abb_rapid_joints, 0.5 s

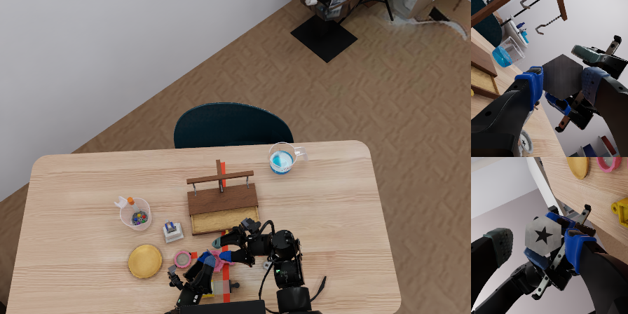R joints 12 8 -2 76 80 -13 -79, 247 12 168, -1 96 -28, -36 -27 -89, 50. L joints -5 -25 66 62 -60 -41 -65, 228 45 160, 84 -47 26, -44 -32 84, 38. Camera -29 -26 1299, 44 -2 -90, -6 -100 -1
T_ROB_R: MoveAbsJ [12.3,8.5,-2.1,76.0,79.6,-13.3,-78.6], vmax, fine, tool0;
T_ROB_R: g_MoveTo 50.2;
T_ROB_L: MoveAbsJ [-4.9,-25.3,65.9,62.1,-59.9,-40.9,-65.2], vmax, fine, tool0;
T_ROB_L: g_MoveTo 37.7;

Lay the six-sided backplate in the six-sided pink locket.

T_ROB_R: MoveAbsJ [10.6,7.3,-2.7,77.4,78.5,-13.4,-76.9], vmax, fine, tool0;
T_ROB_R: g_MoveTo 50.5;
T_ROB_L: MoveAbsJ [-5.0,-25.4,66.0,62.1,-60.0,-40.9,-65.3], vmax, fine, tool0;
T_ROB_L: g_MoveTo 32.9;
